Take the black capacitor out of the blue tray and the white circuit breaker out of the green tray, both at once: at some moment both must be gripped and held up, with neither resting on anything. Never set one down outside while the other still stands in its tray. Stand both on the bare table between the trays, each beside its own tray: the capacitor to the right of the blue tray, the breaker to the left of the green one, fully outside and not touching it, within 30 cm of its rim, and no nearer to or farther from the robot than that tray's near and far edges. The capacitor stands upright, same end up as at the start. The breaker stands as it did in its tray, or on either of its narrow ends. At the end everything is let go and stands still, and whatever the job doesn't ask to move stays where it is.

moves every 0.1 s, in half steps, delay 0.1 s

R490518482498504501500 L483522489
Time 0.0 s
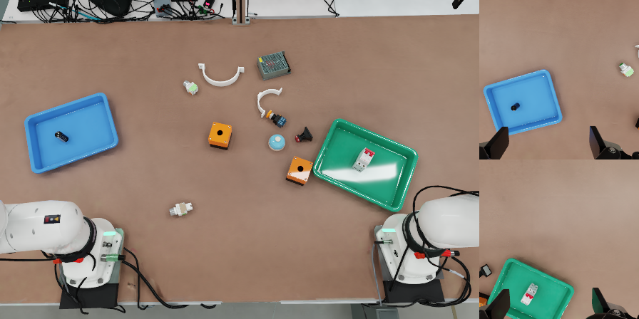C570 R645644405500600500600500500089e637589288 L374634403495600503599505512089e373589284

R479536465498508501500 L469546477
R475542458498510501500 L461554473
R468550445498514501500 L452562459
R464550434500516500500 L448562448501502497500
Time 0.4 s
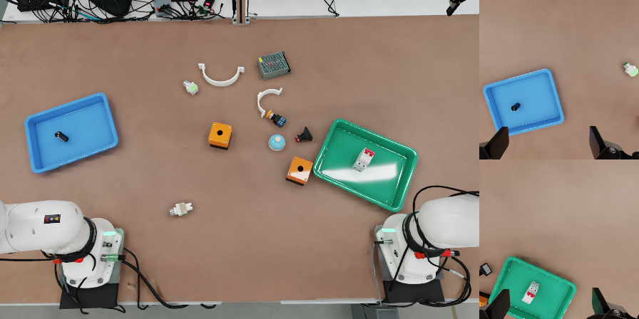C570 R643649403499600497600500497089e636589286 L371641403495600502599505513089e373589283

R464552426501516502500 L446564441
R470536438503512501500 L461546448
R470538436503514501500 L465548447
R467542435503514501500 L465552449505502496500
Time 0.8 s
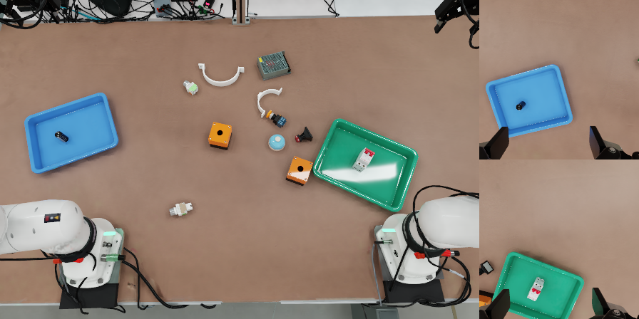C570 R639658395499600495600500491089e636588279 L362651398494600501599506513089e372588278

R463550430501516502500 L462562445504502494500
R468540443501514502500 L469548454502502495500
R467542442501514504500 L468550452502502495500
R465544442503516503500 L467552454504502494500
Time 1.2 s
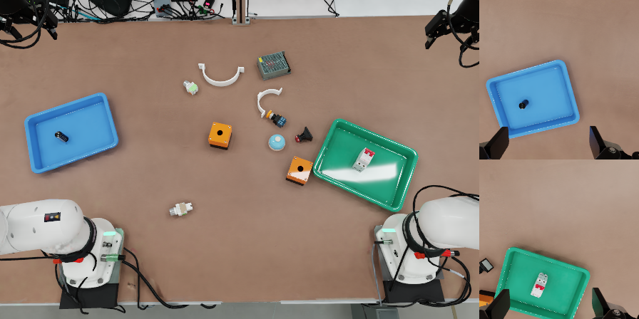C570 R636665388499600493599499485089e636588274 L356660393495600500599505513089e372588273

R461552435501516504500 L462560452504502494500
R462538445504514505500 L470546457504502494500
R460540444502514506500 L470550455504502494500
R459542442502516506500 L470552455505502496500
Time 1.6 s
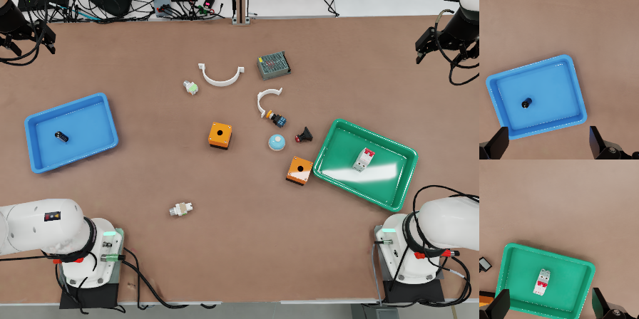C570 R632673381500600491598499479089e635588269 L350670389495600499599505513089e372588271

R457550437502518506500 L467560452505502496500
R463538447504514505500 L475544458505502496500
R462542445504514505500 L470548457505502496500
R460544444503516508500 L469550458505502496500
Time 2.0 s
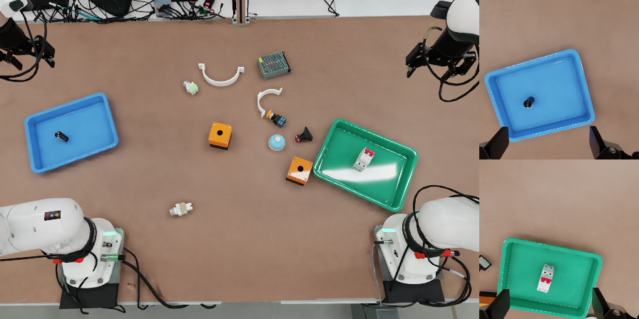C570 R629681375499599490597498474089e635589265 L345679384496600499599504513089e372588269

R456552439503518508500 L463560456505502496500
R463540449502514506500 L472544461
R463542449502514506500 L472548461
R463544447502516506500 L470552462
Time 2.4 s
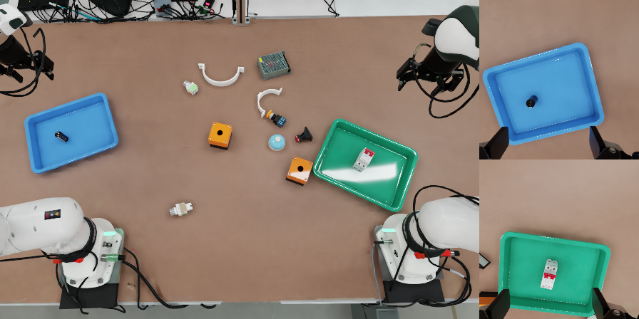C570 R625688369498599488595499469089e635589261 L340688380497600499599503513089e371588268

R460552444502518506500 L465560459
R465540453504514505500 L471546466
R464544451504516505500 L469552466
R464546451504516505500 L467556467502502499500
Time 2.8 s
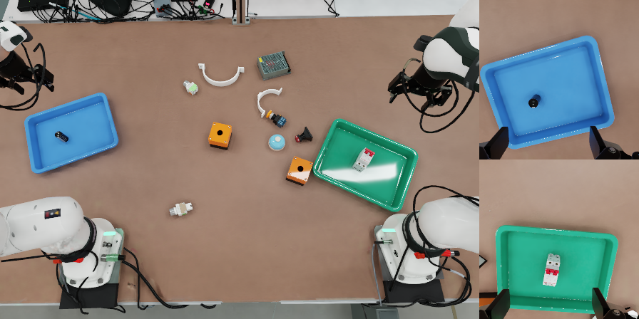C570 R622698362496599486593498463089e634590259 L335698376498600500599502513089e370588268

R460554446502518506500 L463568466
R468540456502514506500 L467556473
R468544456502516506500 L464564476
R466548457504516505500 L463570479500504500500
